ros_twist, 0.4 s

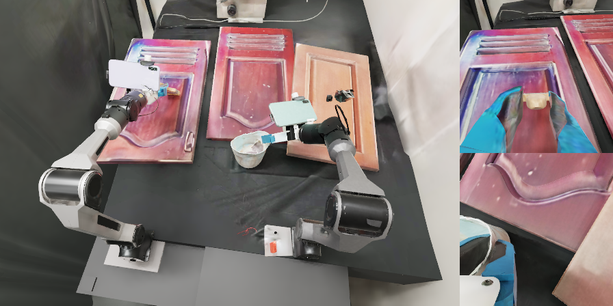R 329 -163 91, 46 42 -79, 34 -90 -28, 7. L 532 219 162, 84 -13 -53, -15 -99 1, 24. Camera -160 -35 883, 48 0 -88, -1 -100 -1

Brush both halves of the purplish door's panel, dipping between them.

right_twist: {linear: {x: 0.000, y: 0.000, z: 0.000}, angular: {x: 0.00, y: 0.00, z: 0.00}}
right_gripper: {position: 0.005}
left_twist: {linear: {x: 0.030, y: -0.004, z: 0.000}, angular: {x: 0.00, y: 0.00, z: 0.00}}
left_gripper: {position: 0.000}
